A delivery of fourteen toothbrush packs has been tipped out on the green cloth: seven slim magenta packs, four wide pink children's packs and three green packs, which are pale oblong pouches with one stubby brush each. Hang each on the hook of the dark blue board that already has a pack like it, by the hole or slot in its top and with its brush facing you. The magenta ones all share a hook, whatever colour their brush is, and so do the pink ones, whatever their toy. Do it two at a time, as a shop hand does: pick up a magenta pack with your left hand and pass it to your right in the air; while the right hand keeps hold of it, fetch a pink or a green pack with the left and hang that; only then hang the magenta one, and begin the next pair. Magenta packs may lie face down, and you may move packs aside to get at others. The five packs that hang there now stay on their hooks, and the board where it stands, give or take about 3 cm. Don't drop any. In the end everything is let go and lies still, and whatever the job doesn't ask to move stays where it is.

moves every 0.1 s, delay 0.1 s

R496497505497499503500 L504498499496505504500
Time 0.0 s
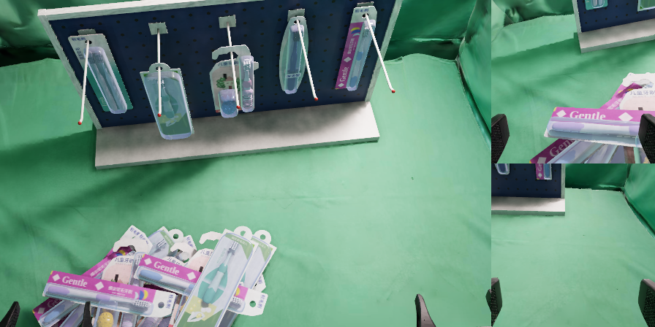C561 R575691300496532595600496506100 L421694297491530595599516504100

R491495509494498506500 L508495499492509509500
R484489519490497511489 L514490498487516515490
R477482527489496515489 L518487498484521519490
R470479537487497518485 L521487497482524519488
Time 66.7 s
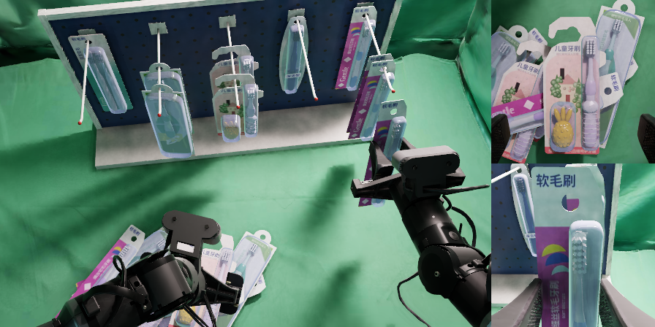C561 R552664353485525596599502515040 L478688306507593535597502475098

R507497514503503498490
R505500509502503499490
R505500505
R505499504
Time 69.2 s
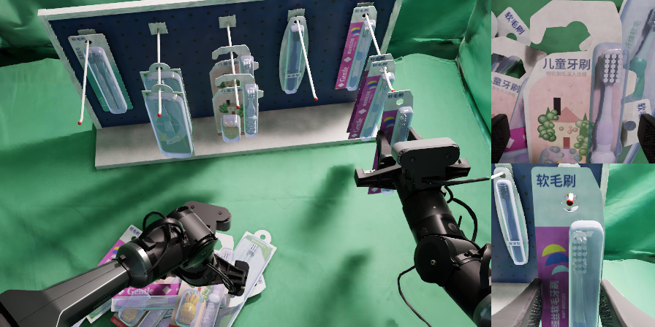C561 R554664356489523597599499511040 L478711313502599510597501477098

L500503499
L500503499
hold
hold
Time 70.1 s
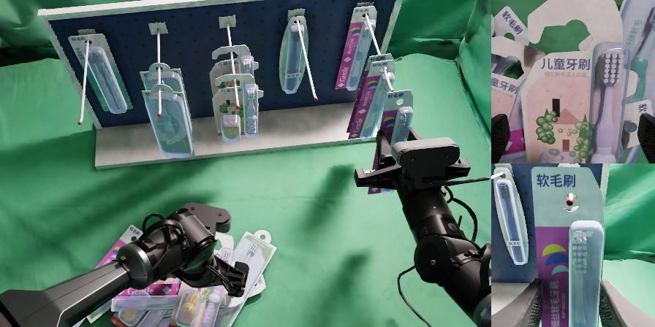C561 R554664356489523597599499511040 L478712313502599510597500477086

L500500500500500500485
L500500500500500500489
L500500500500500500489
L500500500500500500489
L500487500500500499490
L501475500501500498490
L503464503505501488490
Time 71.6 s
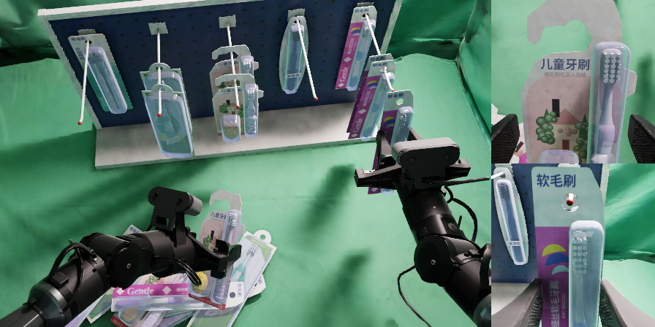C561 R554664356489523597599499511040 L485689324554568550584462460083

L513460533543490489490
L512455533541485493490
L510452532539481497490
L506455529531473505490
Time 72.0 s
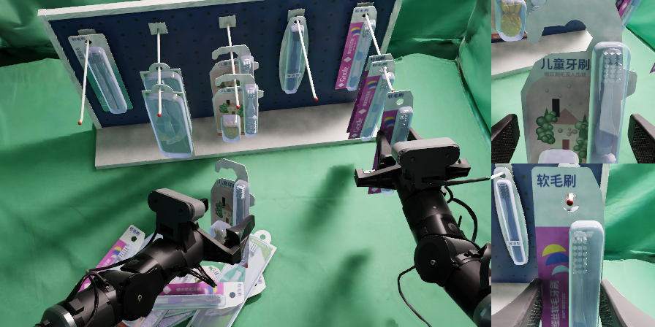C561 R554664356489523597599499511040 L491678333551533579586476455083

L505456526524468509490
L502461521515467512490
L499468517509469512490
L498480517504478508490
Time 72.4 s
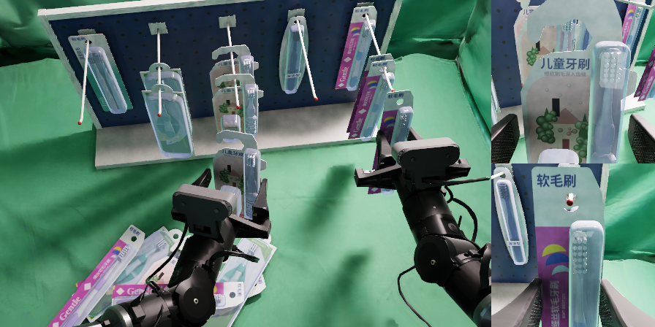C561 R554664356489523597599499511040 L493667341518519597598495483083

L498489519502487505490
L500494519502494501490
L501495519502497500490
L501494514
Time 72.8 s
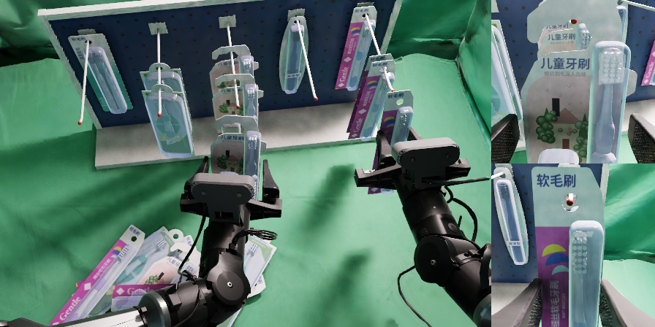C561 R554664356489523597599499511040 L492667347505519598600501495083

L502491508
L503490504
L503490503502501498490
L504490503502502498490
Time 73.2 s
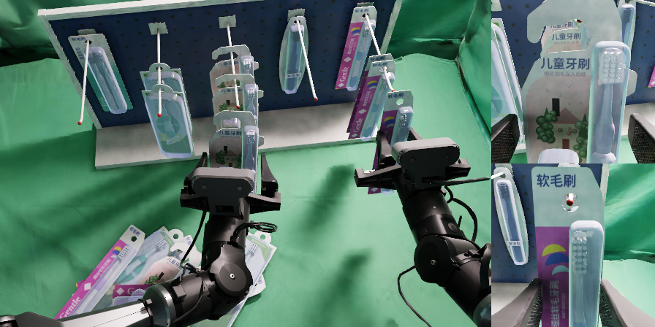C561 R554664356489523597599499511040 L492667348504519598600501496083

L504490503502502498490
L503492502
L502494501
L501496500
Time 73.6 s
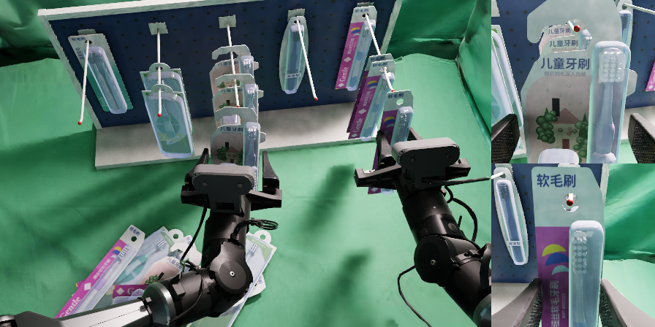C561 R554664356489523597599499511040 L493666349505518598600501495083

L500497500
L500498500
L499498500
hold
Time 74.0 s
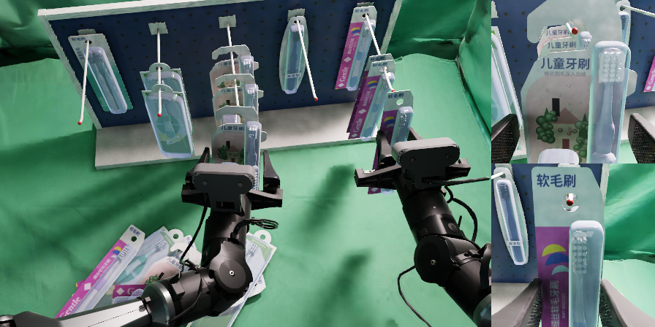C561 R554664356489523597599499511040 L493665349506517598600500494083

hold
hold
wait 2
L501502506500499501490
L502504513
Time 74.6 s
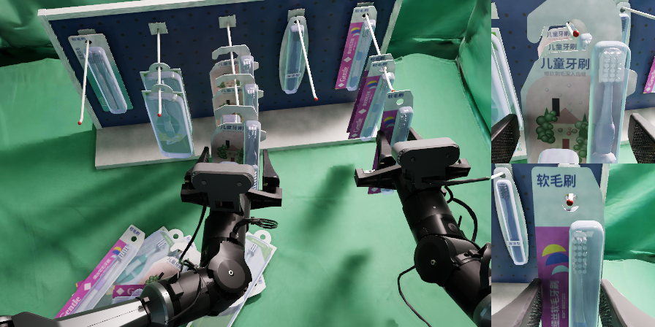C561 R554664356489523597599499511040 L493665349506517598600500494083

L502506517500498502490
L503510519
L502512518
L501512518
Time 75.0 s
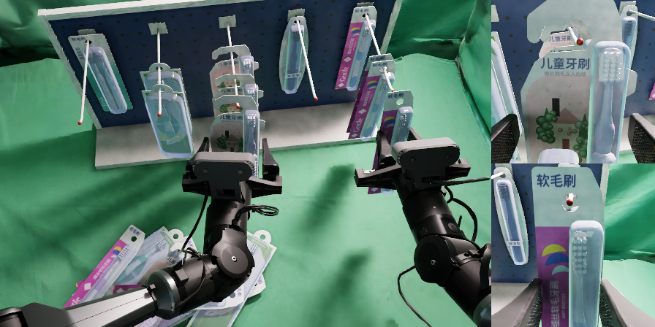C561 R554664356489523597599499511040 L493665355504517599600500496083

L501511521502500501490
L501510524505500500490
L501510528509500500490
L501510531511501500490
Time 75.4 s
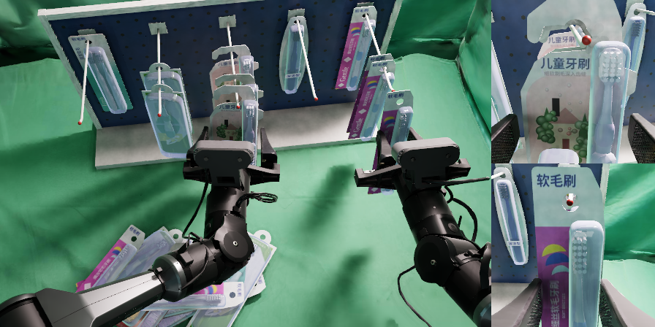C561 R554664356489523597599499511040 L492668363504512599600500496083

L501509528511500500490
L499506524510500499490
L498503514507499499490
L498502507504498500490
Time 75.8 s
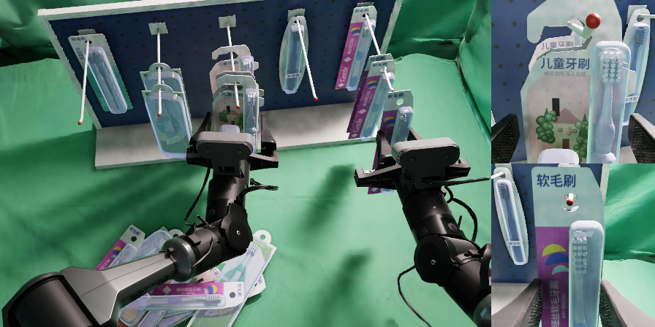C561 R554664356489523597599499511040 L492671371506502600600500494083

L498501503502498500490
L498502502
L498502501
L498502501
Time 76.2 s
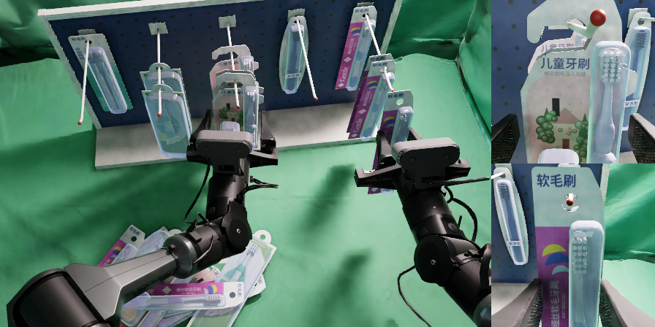C561 R554664356489523597599499511040 L492671371506501600600500494083

L498501501
hold
hold
hold
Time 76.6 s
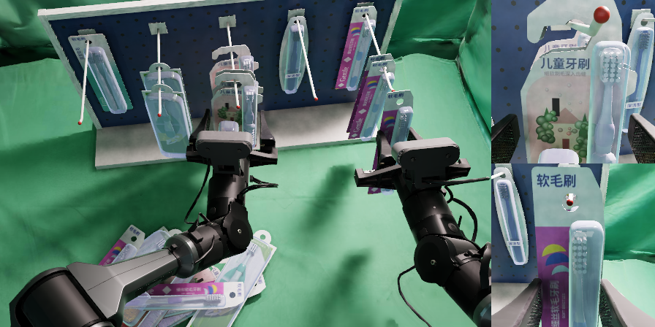C561 R554664356489523597599499511040 L492671371504500600600500496083

hold
L500501500500500500517
L500501500500500500517
L500501500500500500511
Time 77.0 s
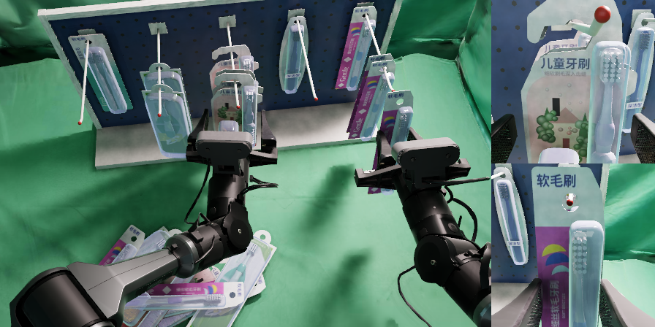C561 R554664356489523597599499511040 L492671371504500600600500496098

hold
hold
hold
L502500486
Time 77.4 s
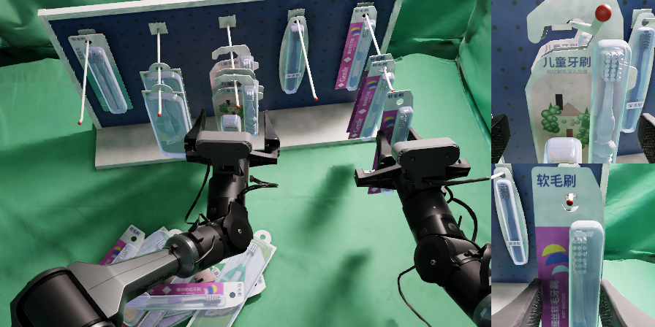C561 R554664356489523597599499511040 L492671371504500600600500496098

L503499472
R499502506 L502501464497505502500
R498504513 L499501462494508503500
R498505517 L492506463489517508493
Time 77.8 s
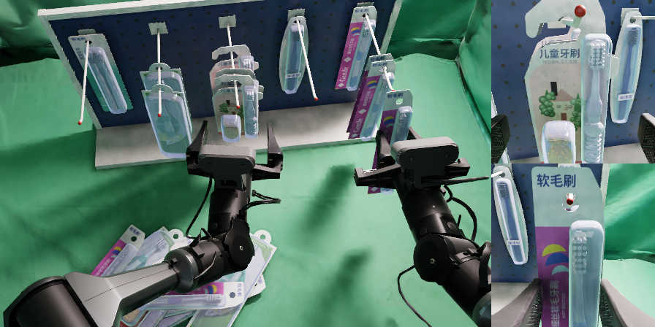C561 R554665358489524597599500511040 L492670363507501600600502493098

R498504518 L489514461484525513494
R499503517 L484521458481531517491
R499503517 L480524455480532519494
R498503520503499499490 L476527451478532520491
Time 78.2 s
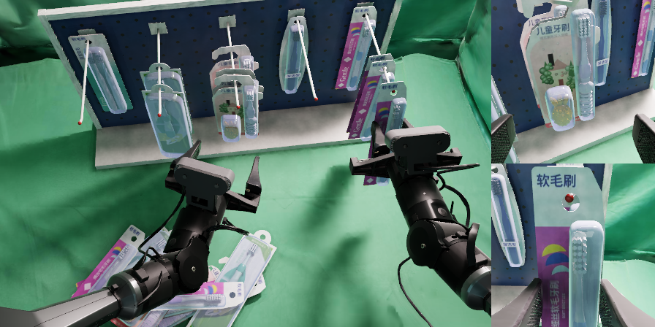C561 R553667364489524596599500511040 L487674350533522592593511464088

R497503523505499500490 L473528447477531521493
R497501527509499500490 L471530442476532521500
R497500529512500501490 L468531438476532521500
R497500526511500501490 L466531435476532521500
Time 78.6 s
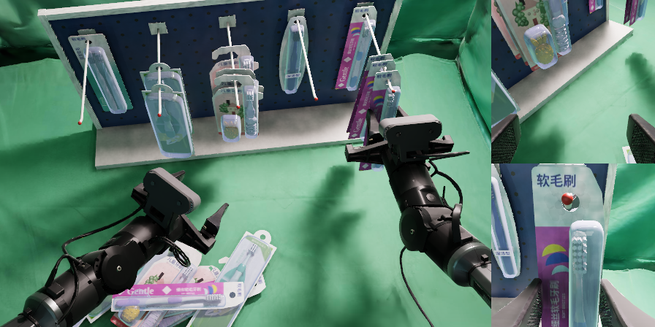C561 R552669372489517598599499511040 L477680334552551568573514433082

R497499522510499500490 L464530433476532521500
R498499513506499500490 L465526436478529521500
R499499506503499500490 L466521441480527520500
R499499502 L471513452484522516500
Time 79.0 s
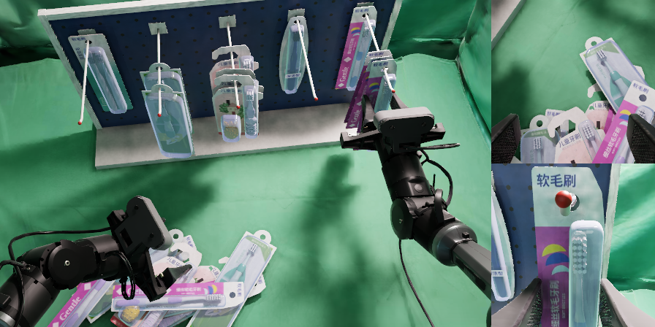C561 R552669378489509599599500511040 L465689315554577535546508411082

L475510460486518513500
L483505470490513509500
L489502478493510506500
L494500486496506503500
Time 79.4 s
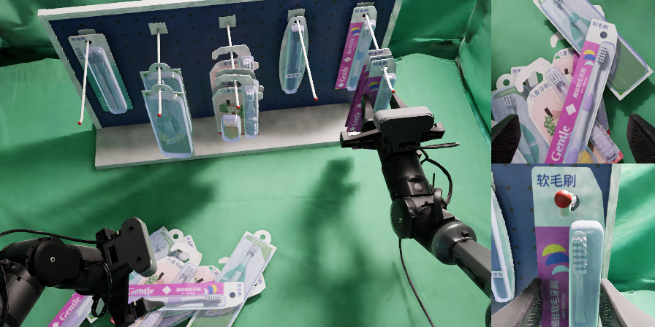C561 R552669378488509599599500512040 L459692306547586517532501405082

L497499491497504501500
L499498493498503500500
L500498494
L501498494
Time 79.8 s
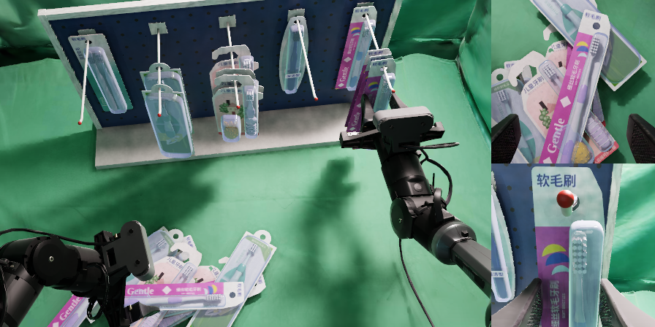C561 R552669378488509599599499512040 L458692305547587515530501405081

L501499494
L501499495
L500499497
L500499498
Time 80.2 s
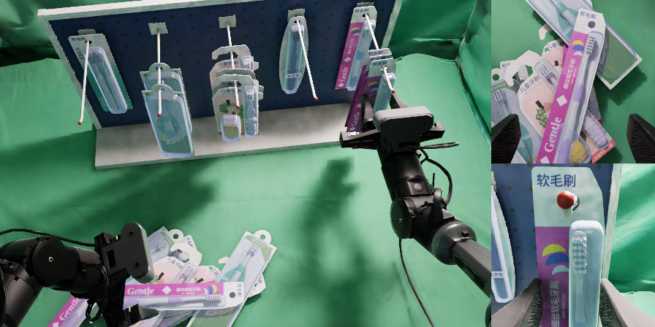C561 R552669378488509599599499512040 L458692304547587513528500404081

hold
hold
hold
hold
R500500500500500500530 L491511503500507500483
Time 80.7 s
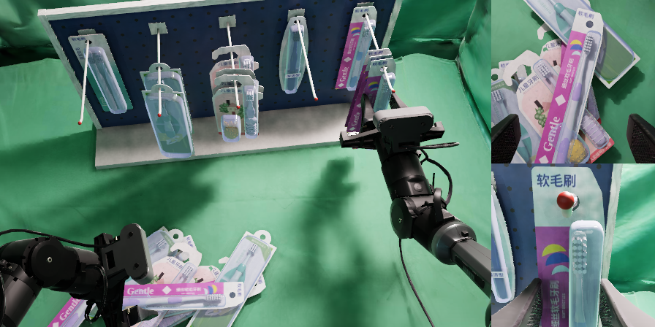C561 R552669378488509599599499512040 L458692303547587513528499404081

R500500500500500500530 L480521506501515500483
R501500487500500500520 L477539506500520501492
R502501474 L479552503498521501500
R501502467497499502500 L487551500497515501500
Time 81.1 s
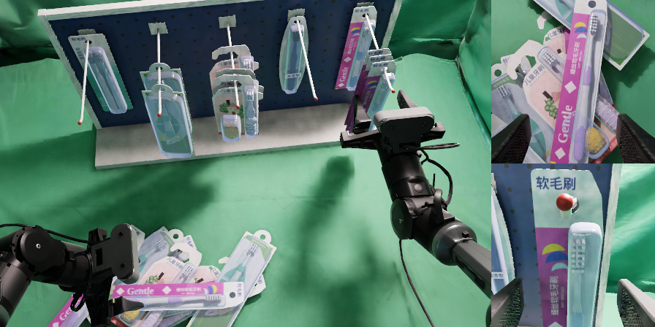C561 R552669376489509599599499512068 L451700305549587505510500401065

R499503467494498505500 L493545500499509500500
R491507471486495512500 L497535500500504500500
R485514474477492517500 L499529499
R476521474470492520500 L499519498
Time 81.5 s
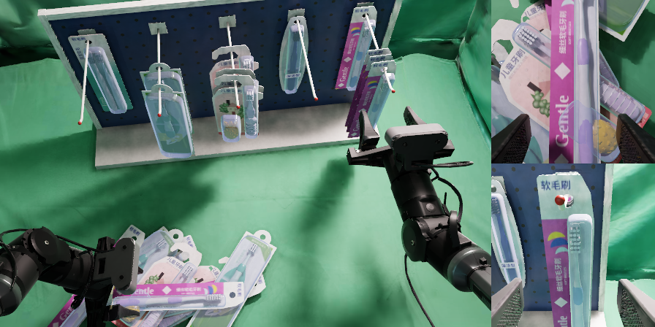C561 R551668367484517597598511515068 L449712306550587501502500400065

R472524474467494521500 L499512498
R469521473466497520500 L499508498
R467519472466500520500 L499507497
R467518471468502517500 L499506497
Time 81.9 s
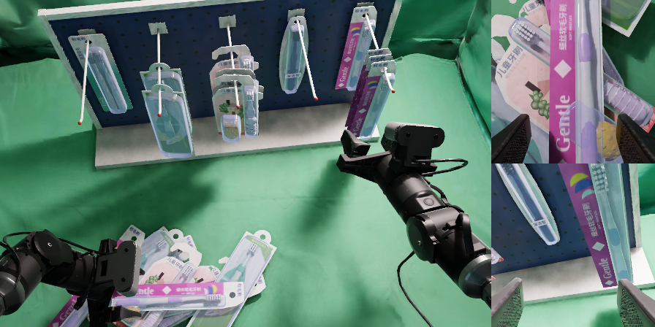C561 R543675359473545585592538509068 L449713306550587502502501400065

R469516471469503516500 L499505497
R473514474473505513500 L499503498
R477512477477504509500
R483511482482504506500
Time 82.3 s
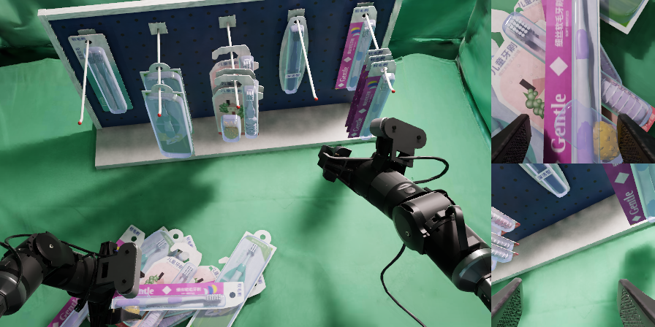C561 R533678352468563571585553491068 L449715306549587501503499400065

R488512486487503503500
R493510490491501501500
R496508493495500500500
R498507494496499499500
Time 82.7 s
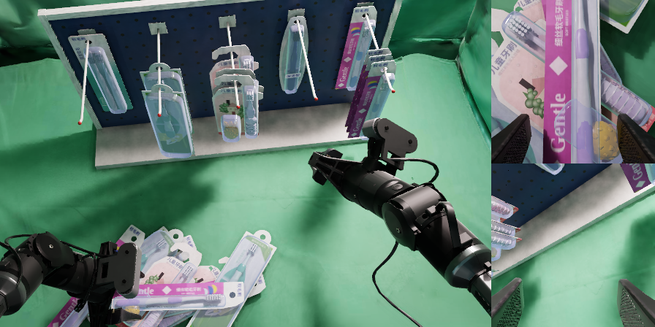C561 R531679350468568566582554484068 L449715306549587501503499400065

R498506495497499499500
R498506495497499499500
R498506495497499499500
R498505495497499499500
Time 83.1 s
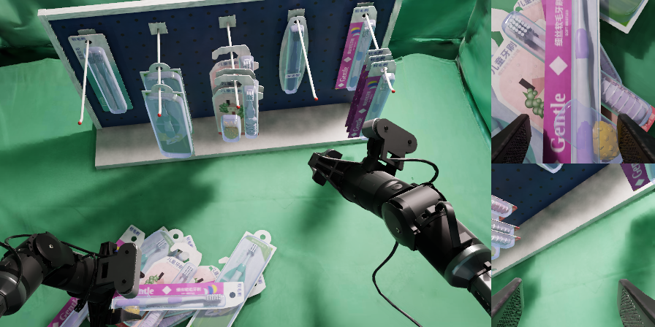C561 R531679349468569565583554484068 L449715305549587501503499400065

R499504497
R499502498
hold
hold
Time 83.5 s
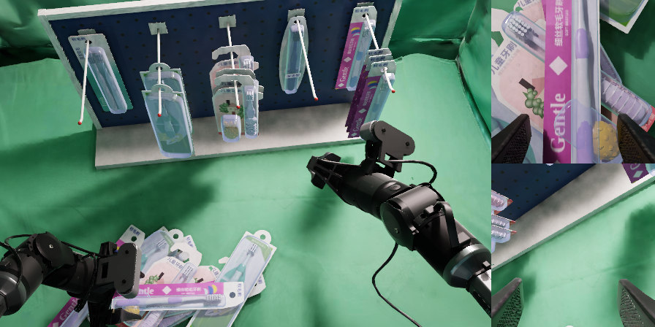C561 R531680348468570563583553483068 L449715305549587501503499400065

hold
hold
L500500500500500500464
L500500500500500500464
L500500500500500500478
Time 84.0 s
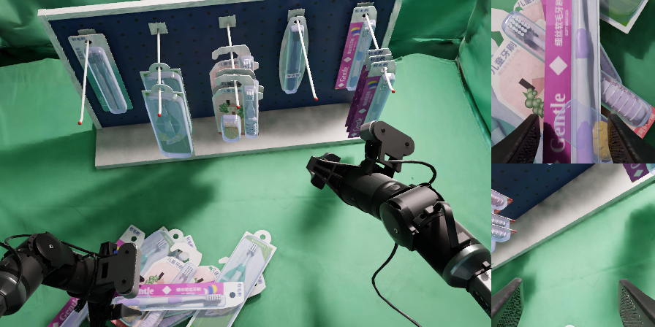C561 R531680348468570563583553483068 L449715305549587501503499400039

L500500500500500500490
L500500500500500500490
L500500500500500500490
R492498496497501501500 L501487500500499500490
R483496493495502503500 L502474501501498500490
R473494487491504504500 L510461505506489503490
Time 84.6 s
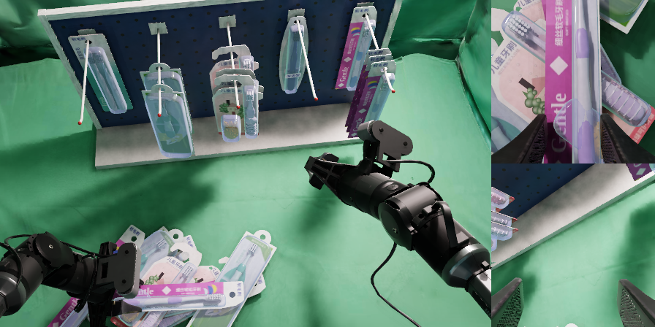C561 R528680347467571562583553482068 L449713305549587501504499400039

R467493484489506505500 L518453508511482505490
R462493481487508505500 L524458512514476507490
R459492479487509505500 L525465518517474508490
R459493478487511505500 L524471522519474507490
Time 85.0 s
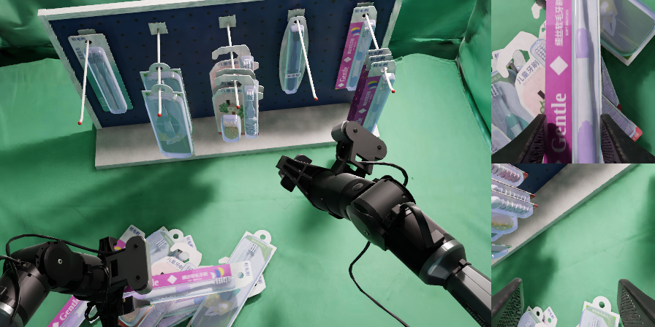C561 R515676341467577555578555470068 L456702306538590519523511403039

R459493477487512504500 L523472523520475504490
R462495479488513504500 L523474523521477501490
R465496480489513503500 L523474523522479499490
R470499485490513502500 L524476522523481497490
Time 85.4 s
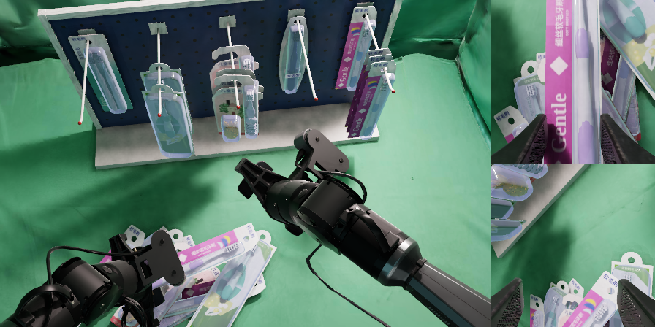C561 R500674334469582548571553454068 L462697312522587544544531416039

R474502488491513501500 L524478521522482496490
R483507494493510501500 L522481518520485495490
R489510499495508500500 L518484514517486496490
R495510503498505500500 L513487511513490496490
